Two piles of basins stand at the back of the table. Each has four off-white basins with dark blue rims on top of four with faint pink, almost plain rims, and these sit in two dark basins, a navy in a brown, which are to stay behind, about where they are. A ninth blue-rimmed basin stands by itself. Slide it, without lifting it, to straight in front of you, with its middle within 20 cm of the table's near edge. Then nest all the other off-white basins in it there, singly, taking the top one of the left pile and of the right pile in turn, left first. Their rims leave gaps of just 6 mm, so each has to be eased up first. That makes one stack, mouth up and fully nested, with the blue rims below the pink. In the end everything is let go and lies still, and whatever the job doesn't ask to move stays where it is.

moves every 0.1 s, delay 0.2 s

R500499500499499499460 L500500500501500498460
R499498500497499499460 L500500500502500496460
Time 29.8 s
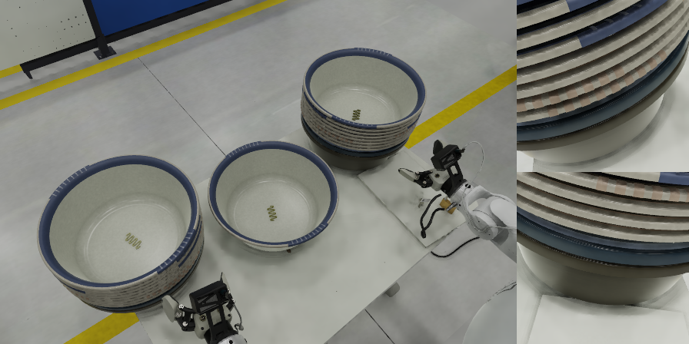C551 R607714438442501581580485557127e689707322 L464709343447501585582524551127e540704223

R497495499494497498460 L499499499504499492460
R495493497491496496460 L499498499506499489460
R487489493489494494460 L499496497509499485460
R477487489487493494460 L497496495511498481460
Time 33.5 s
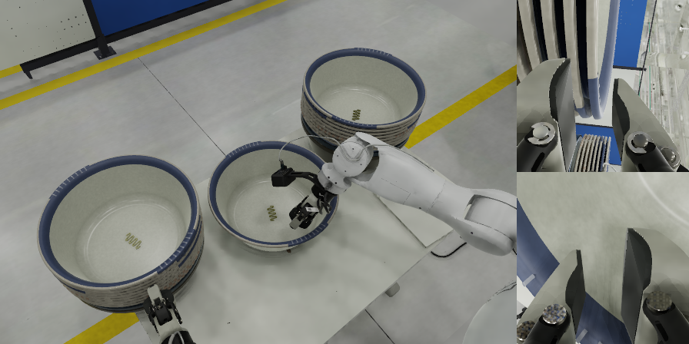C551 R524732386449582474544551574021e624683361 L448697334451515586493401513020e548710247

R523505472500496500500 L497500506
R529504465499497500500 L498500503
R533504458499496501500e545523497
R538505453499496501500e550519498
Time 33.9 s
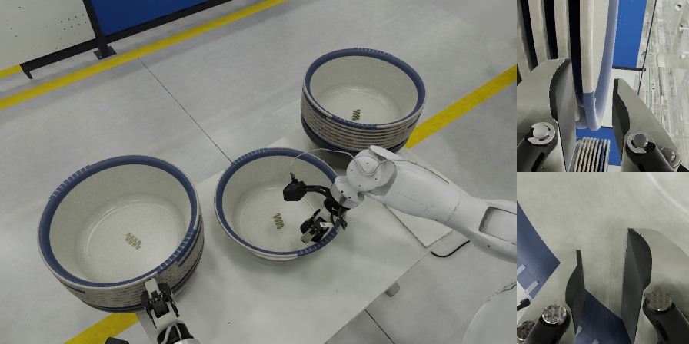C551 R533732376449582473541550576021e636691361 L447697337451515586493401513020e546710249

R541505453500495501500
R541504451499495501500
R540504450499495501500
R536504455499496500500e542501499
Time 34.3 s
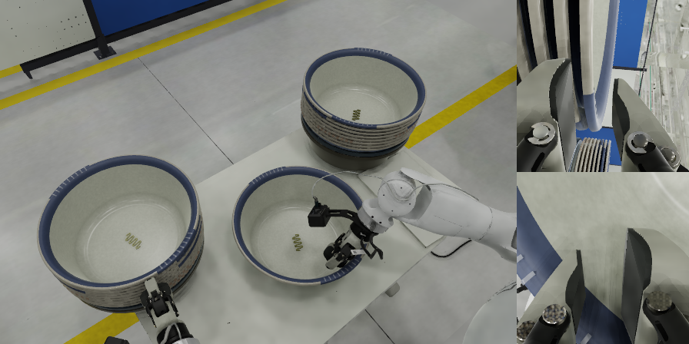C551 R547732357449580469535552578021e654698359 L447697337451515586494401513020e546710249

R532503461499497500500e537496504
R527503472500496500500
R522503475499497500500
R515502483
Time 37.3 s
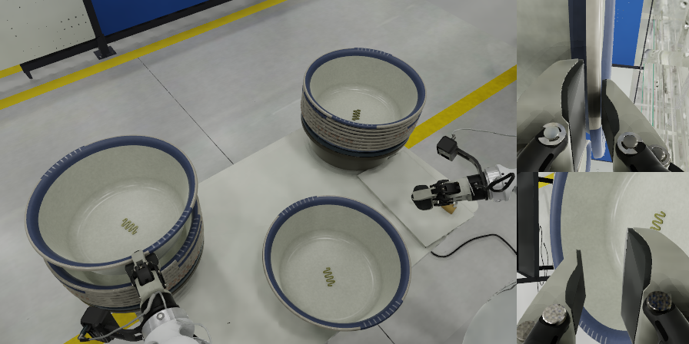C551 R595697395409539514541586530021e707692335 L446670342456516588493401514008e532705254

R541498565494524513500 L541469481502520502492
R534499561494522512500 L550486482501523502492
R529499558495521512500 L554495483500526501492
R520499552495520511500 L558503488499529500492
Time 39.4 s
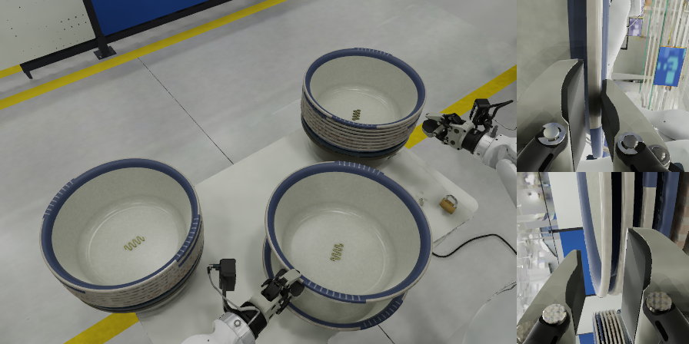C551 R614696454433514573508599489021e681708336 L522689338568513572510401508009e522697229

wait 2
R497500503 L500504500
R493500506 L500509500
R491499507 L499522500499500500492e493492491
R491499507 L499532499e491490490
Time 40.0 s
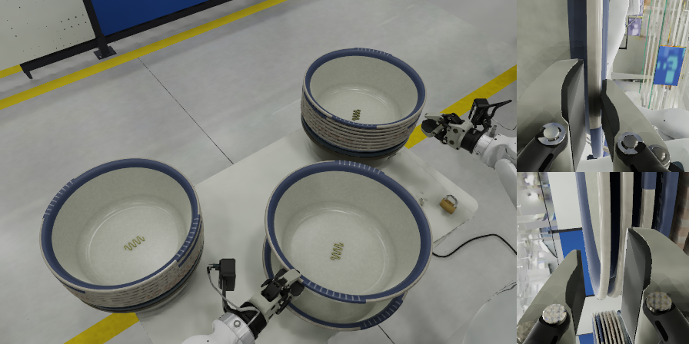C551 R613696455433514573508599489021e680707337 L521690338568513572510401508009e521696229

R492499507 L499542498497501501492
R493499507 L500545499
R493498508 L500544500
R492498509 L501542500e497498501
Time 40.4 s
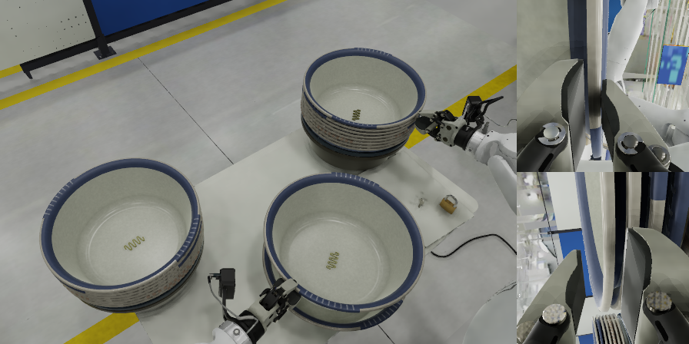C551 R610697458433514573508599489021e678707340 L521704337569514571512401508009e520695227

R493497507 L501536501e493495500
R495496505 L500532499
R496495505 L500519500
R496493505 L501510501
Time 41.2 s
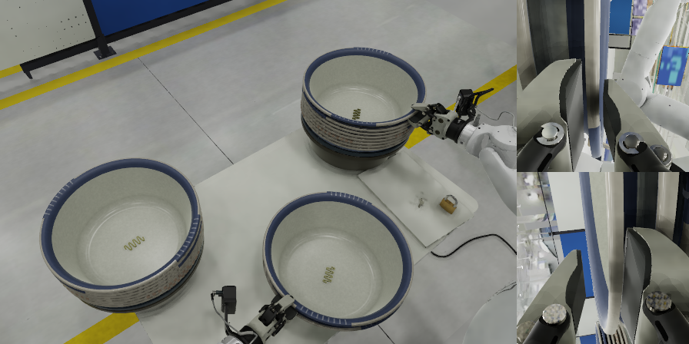C551 R606695462433514573508599488021e674706345 L520721336568514572511401509019e518694227

R500467500501500500491 L468501480499490501500
R500453500502500501492 L461499478498485501500e498483471
R502439498504498502492 L453494478498480500500e500481467
R503436496503498502492 L448493479498478500500
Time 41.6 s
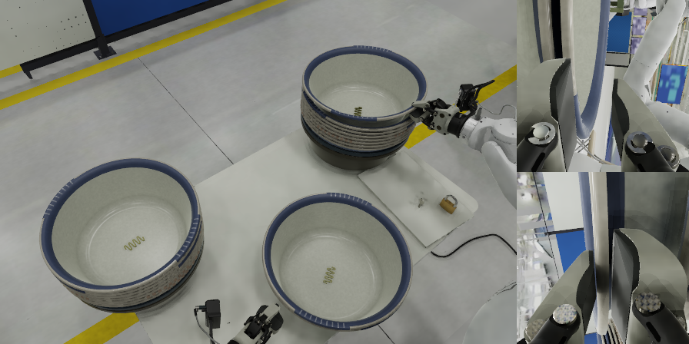C551 R605686462433516572509599487009e674704348 L507719330557513581509401510020e517690220

R503438484504493502492 L441489485498475501500
R503442473504488502492 L438486489498472501500
R505458462503484501492 L439483496499471500500
R505468454503480501492 L441483501499470500500
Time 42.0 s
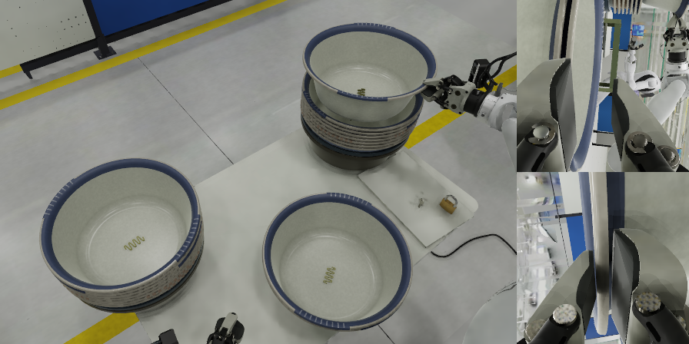C551 R605665455425514564509599489009e678700353 L482713325523514596505401513020e519685210

R501485446502476500492 L448481508500471500500
R499494443501474499492 L454481512500473501500e512517509
R494502440501472499492e533486495 L465483516500476501500e510520516
R490504440501471500492e528485498 L471482518501478501500
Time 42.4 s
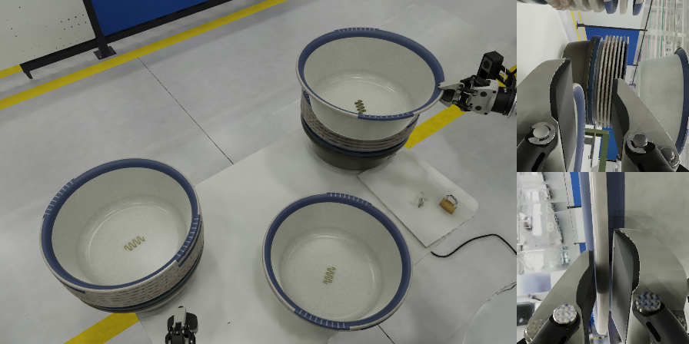C551 R604657432407512534510599493009e688696353 L458706328479516597498401516020e523687209

R483522441500471499492 L482487518501483501500
R478535442500471499492 L489490517501487500500
R475546445499473499492 L494496513500492500500
R474549449499475500492 L498498509500497501500
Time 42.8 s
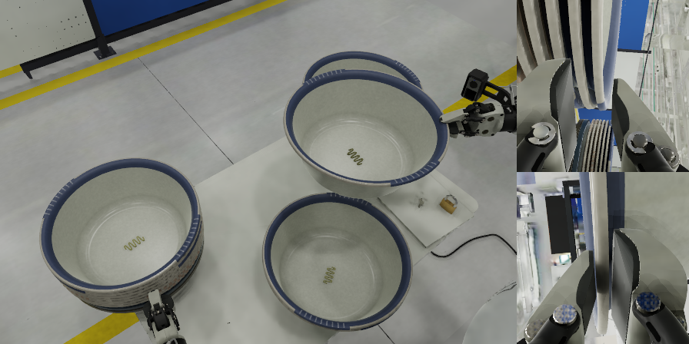C551 R598665407401512492512599500009e695693352 L447700334453515587494401514020e525693215

R475545458499479500492 L499501504
R477536464499482500492 L500503502
R484519476500488501492e498495509 L500504500
R489506484500493501492e503491510 L500504500
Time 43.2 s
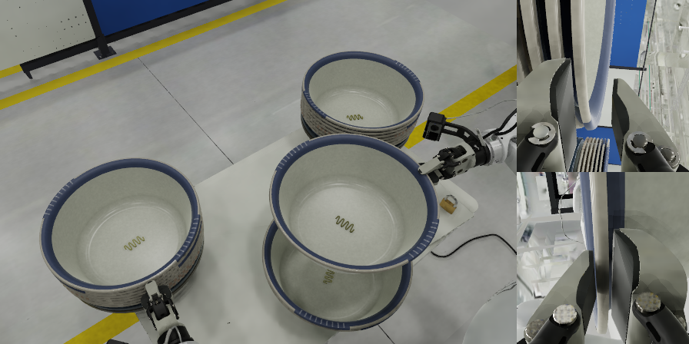C551 R588684389408513462513599503009e693694353 L446699336451514586494401513020e525695218

R496501494501497500492 L500504500
R499498498 L500503500
R501497500 L501502500
R501497499
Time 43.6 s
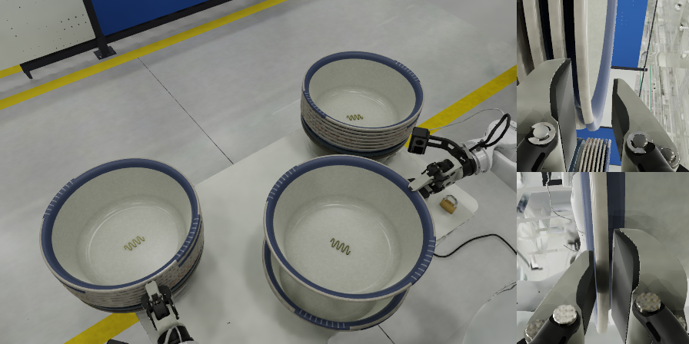C551 R585686385411513456512599504009e692693355 L446699336451514586494401513020e525695218

R501497499
R501497499
R501498500
hold
hold
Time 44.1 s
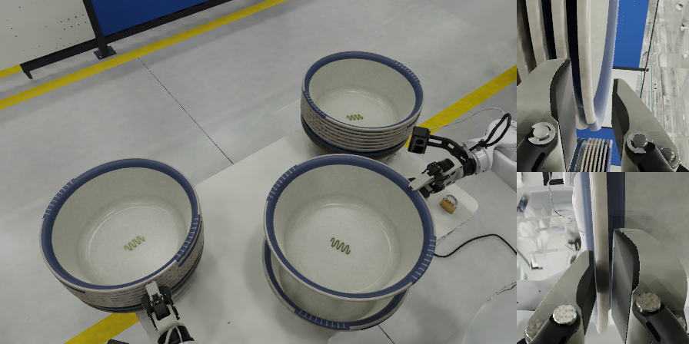C551 R585685385411512456511599504009e692693355 L447700336451515586494401514020e525695219

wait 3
R500505500 L498500504
R499510499 L496500507
R498522498 L493499509
R498531497500500498492e505497499 L492499510
R498540497e505497500 L494497509
R499545498 L496495507
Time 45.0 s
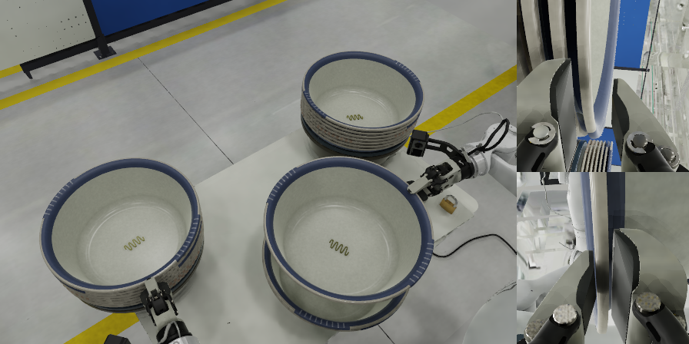C551 R585692385411512456511599505009e692693354 L445700340451515586494401514020e523695221

R499546498 L496494506
R499544497 L495493506
R499537498 L496493504
R499532498e497500503 L497495503
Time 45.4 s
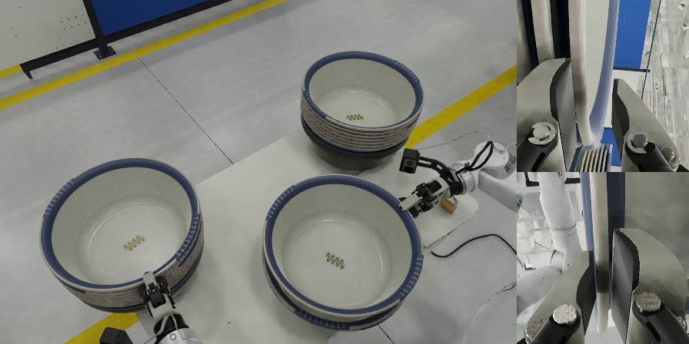C551 R585709385411513457512599506009e692694353 L444699342451515586494401514020e522695224

R499519498e500496506 L497490501501500500480
R500511500 L498484500500500500480
R503504503500500499514 L498466500501500501492
R506502504500500499512 L498453500502499502492
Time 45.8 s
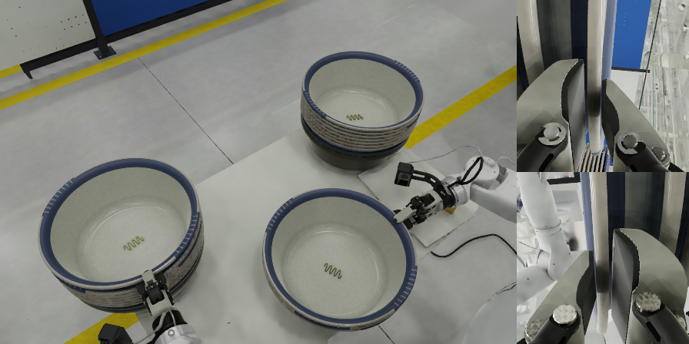C551 R585718384411513456512599505009e691695353 L443697343451517586493401515008e520695225

R515502509500502499508 L500441499503501502492
R522501515500505500500e517487503 L503437498503503502492
R529501524500510499500e526483499 L513437493503507503492e492492497
R534503530500514497500 L523442489503511503492e494491491
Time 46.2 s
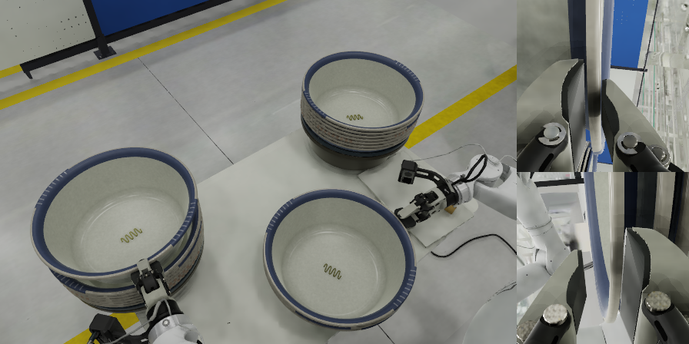C551 R590716388409511459510599504020e695692353 L444679342453517586493401515008e518692223

R536498539500519498500 L534456485503516502492
R537494547500523498500 L541468483502520502492
R534491554500526498500 L548485483500524501492
R531490558499528498500 L553493484500526501492
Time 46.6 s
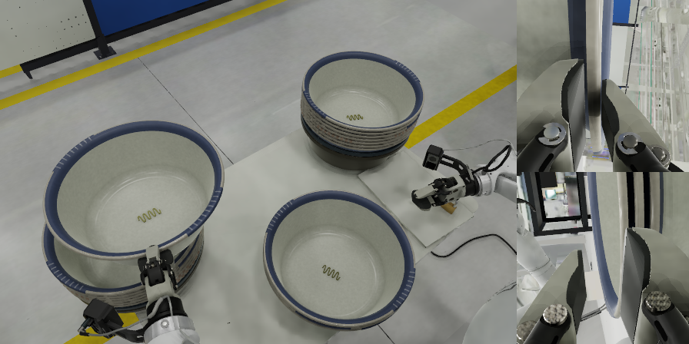C551 R603714405402512486512599501020e705686350 L459662338475513596497401513008e516687218

R525488560499529499500 L557500488500528501492
R520487560500530499500 L559502492501530501492
R511486555500529499500e496512491 L558514498500529500492
R504486549499527499500e488518494 L558524503500529500492
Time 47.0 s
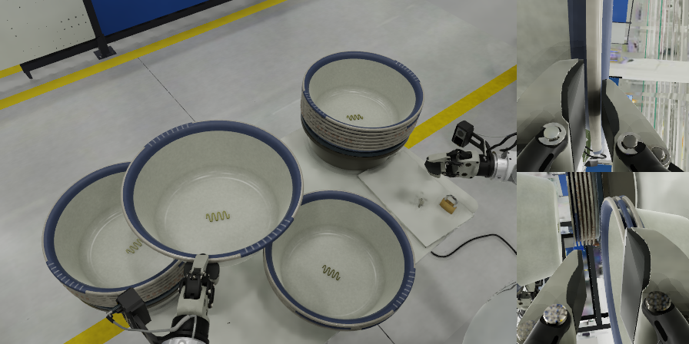C551 R613707432405513530512599495020e709684346 L484662333517513598504401512008e516682211

R497485541500524501500 L556532507500527499492e490501514
R493484534501522501500 L552535510500524500492e491507521
R489490524500517500500 L545530512501520500492
R486492516500513500500 L539524512501518499492
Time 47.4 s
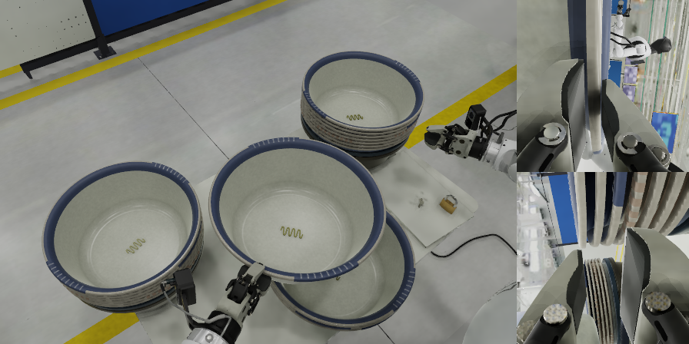C551 R615702452424514563510599490020e705689345 L508675334553514583509401511008e512681214

R489497510500508500500 L525512509501512499492
R491499504 L516502507501507500492
R497503502 L506497504501503501492
R499504501 L502496502
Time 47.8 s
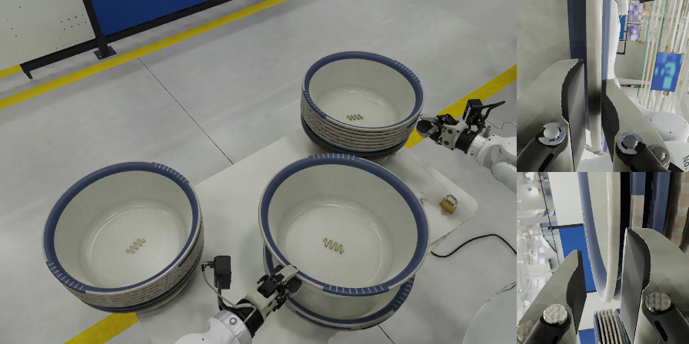C551 R611699457432513572508599489020e700693346 L521683338568514572510401510008e510683221

R499504500 L499497500
R499503499 L499497500
R499504499 L499497500
R499504499 L499497500
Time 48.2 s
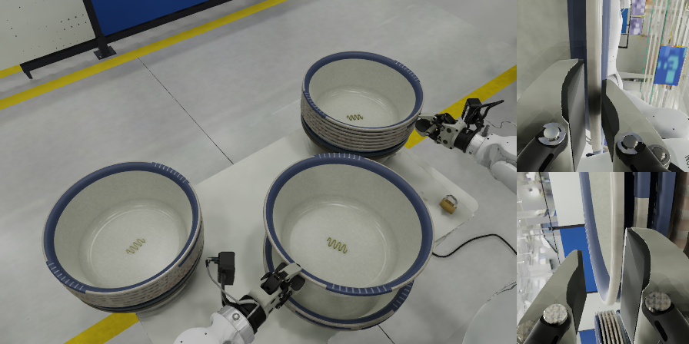C551 R611699457432513572508599489020e699693347 L521683338569514571511401509008e510683222

R500503499 L499497500
R500502500 L499497500
hold
hold
hold
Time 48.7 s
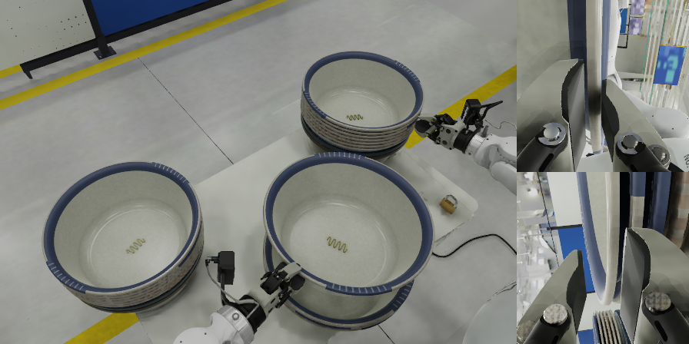C551 R611699457432514572508599489020e699693347 L521682338569514571511401509008e510683222

hold
R497500504 L500505500
R494500507 L500510499
R492498509 L502523498
R491498509 L503532497
R492497507 L504541497
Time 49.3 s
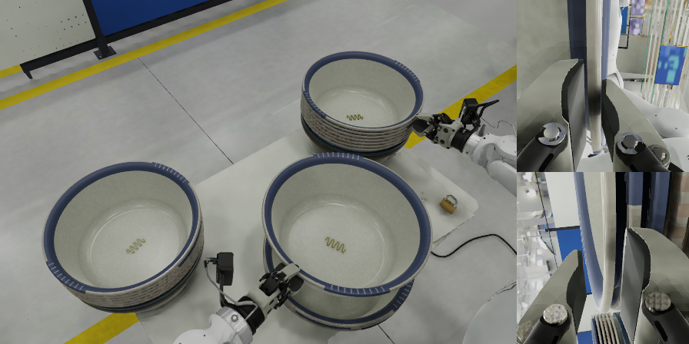C551 R609700459432514572509599489020e697694349 L521686338568513572511401507008e511684222

R494495505 L503544497498500500492
R495494505 L503545498e506506502
R495493505 L503544499
R495493504 L502538500
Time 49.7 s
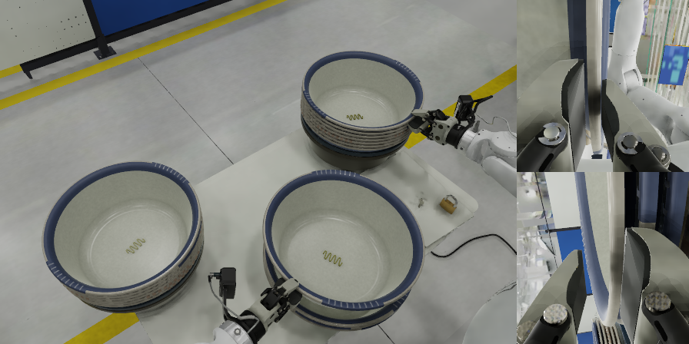C551 R607699462432514572509599488020e695694351 L521702337568514571512401508008e513687222

R496494503 L502531501
R498489501501501501480 L502519501
R499482500501501501480 L502511500
R499466500501500501492 L499505497499500500514e495495498
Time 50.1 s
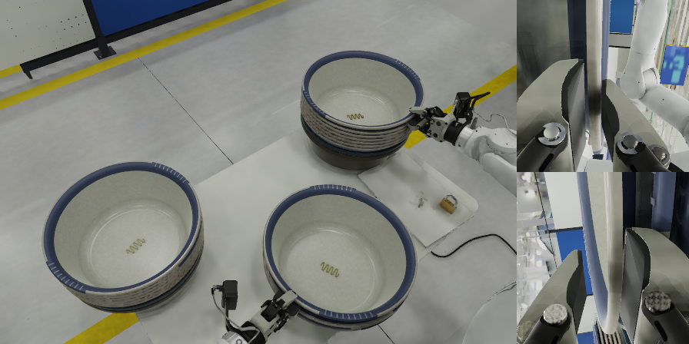C551 R606698463433515573509599488009e694693353 L521714336568514571511401509008e515689224

R501452501502500501492 L496504495499500500512e493492496
R501438499504498502492 L487504488499498501509
R501435496503497502492 L480504484499495500500
R502438484503493502492e507491506 L469503480498490500500
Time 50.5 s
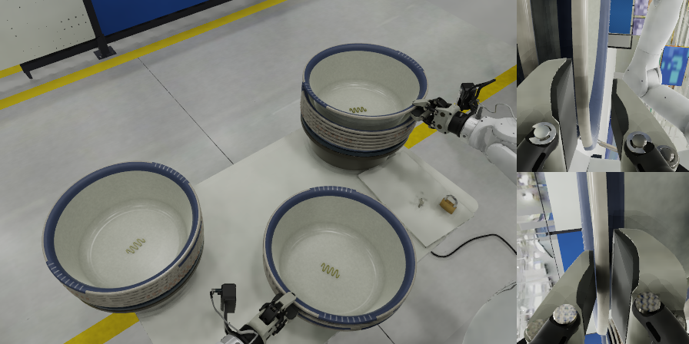C551 R605685462432516572509599487009e695691354 L519714335568514572511401508019e514688222

R503440474504489502492e512490501 L462502478498486500500
R503456461503483502492 L453499479498481500500
R503469453502480501492 L447498481498477500500
R501485446501476500492 L442496485498474500500
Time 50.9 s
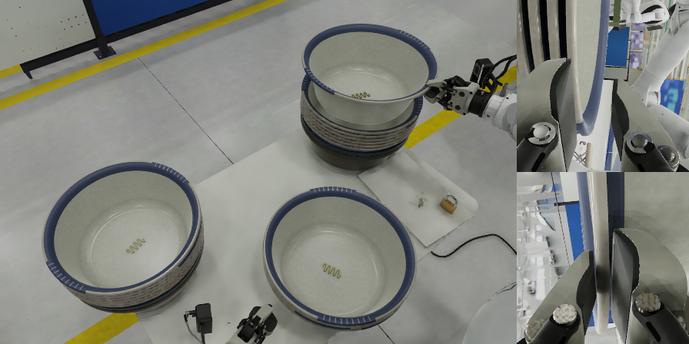C551 R605664451420513559509599491009e700687355 L502713328551513585508401510019e515683214

R499493442502473500492 L439495490498472500500
R493500441501472500492 L439494497499471500500
R489502440501471500492 L440493502499470500500
R483510441501471500492 L448492508499471500500
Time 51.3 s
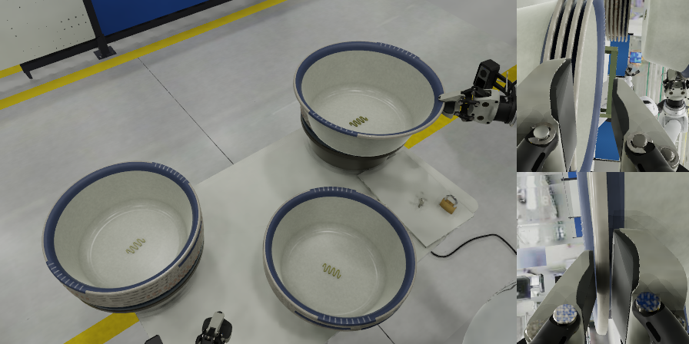C551 R604661426404512524511599495009e708681352 L475709325512514598504401514019e518681207

R478520443500471500492e494499509 L454491513500472500500
R475527446500473500492e486506512 L465491517500476500500
R473527451500475501492 L474492519500479500500
R475524459500479501492 L483494519500484500500e507521521
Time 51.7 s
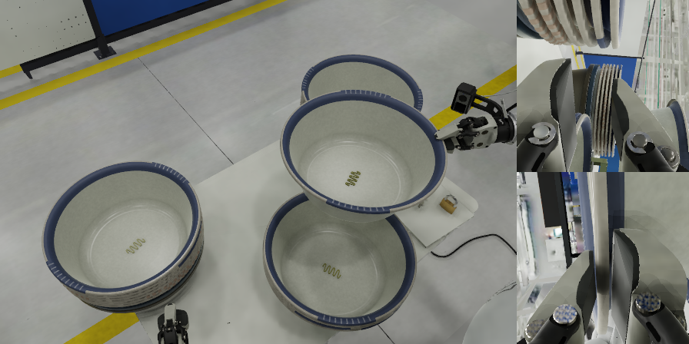C551 R596670401402513483513599501009e707680355 L453705329470515594497401515019e522686209

R477519465500483502492 L490496518500487500500e507520522
R483508476500489502492 L494498513501492500500
R488501484500492501492 L500500510501497500500
R495497494501496501492 L500503504
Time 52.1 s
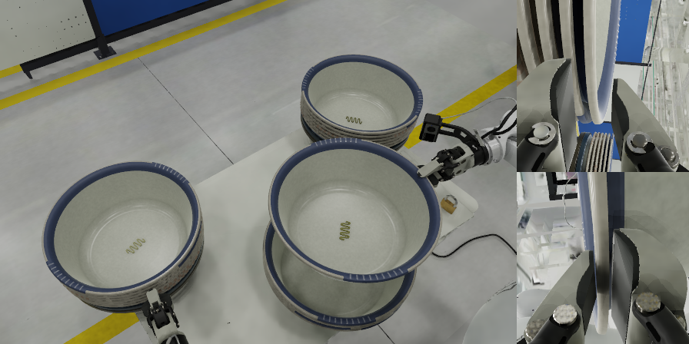C551 R587680387410513459512599503009e700683358 L447702335452514586494401513019e523692215

R498496498 L502504502
R500496500 L501504500
R500496500 L501504500
R500496500 L501503500
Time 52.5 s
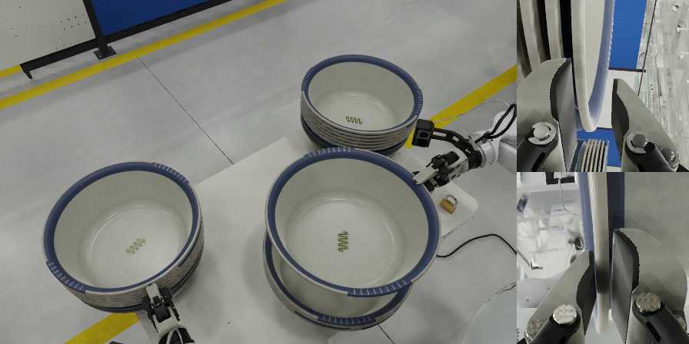C551 R586680385411513456512599504009e698684360 L446702336450514586494401513019e523693217

R500496500 L501502500
R500497500
R500498500
hold
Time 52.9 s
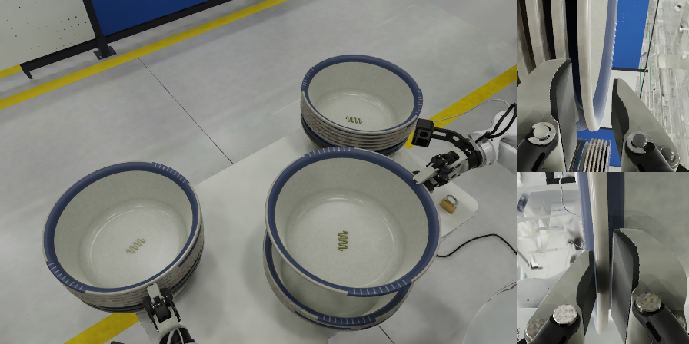C551 R586679385411513456512599504009e698684360 L446703336450514586494401513019e523693217

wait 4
R500505500 L498500504
R500510499 L496500507
R499523498 L494499510
R498532497 L493499511
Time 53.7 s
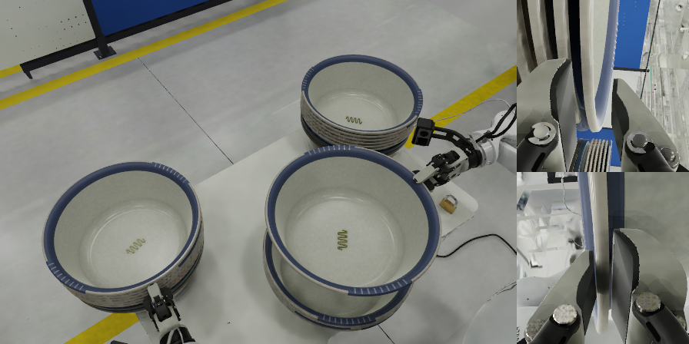C551 R586680385411512456511599505009e698685359 L446703338450515586494401514019e523693218

R498541497499500498492 L494497509
R499545497 L496495507
R499546497 L496494506
R500545497e496506496 L496493506
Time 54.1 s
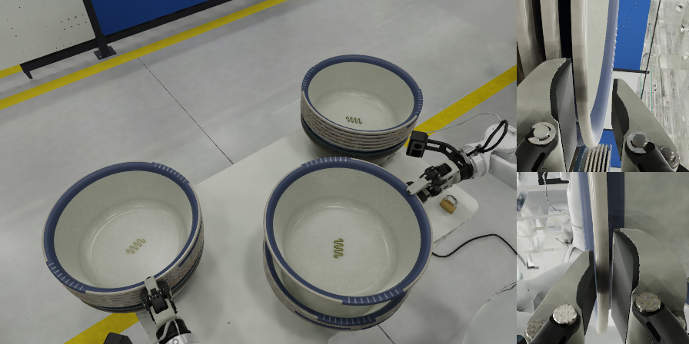C551 R585694385411513456511599506009e697687357 L444703341450515586494401514020e521694222

R500538497e497504498 L496493505
R500533499 L497495503
R499520499 L498490501500500500480
R500511499 L499484500500500500480
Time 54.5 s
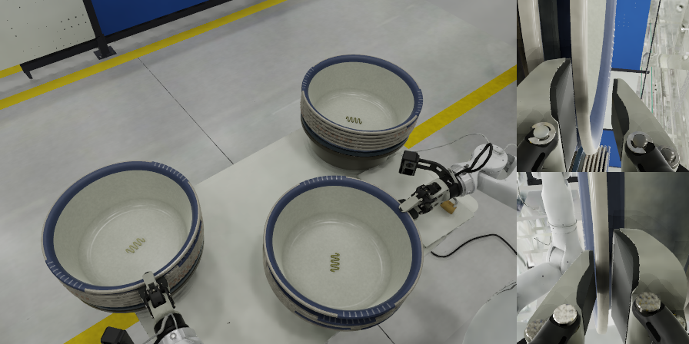C551 R585709385411513456512599505009e695690356 L443701343450515586494401514020e520693223

R504505501500500499514 L498465500501500501492
R507503502500500499512 L498453500502500502493
R516503509500502499509 L500440499503501503492
R523504515500505498500e517486500 L503437498503502502492
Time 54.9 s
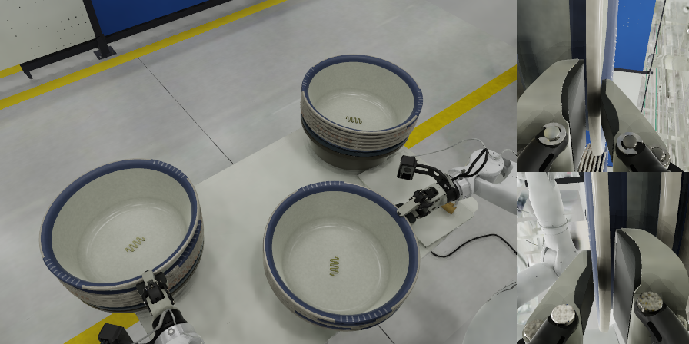C551 R586711385411512456511599505019e695690355 L443693343451517585493401515008e518692223

R530504524500511498500e525482496 L513438494503507502492e493492495
R534505529500514497500 L523442490503512502492e496490489
R537504539500519497500 L534456485503517502492
R537501547500523498500 L542469483502520502492
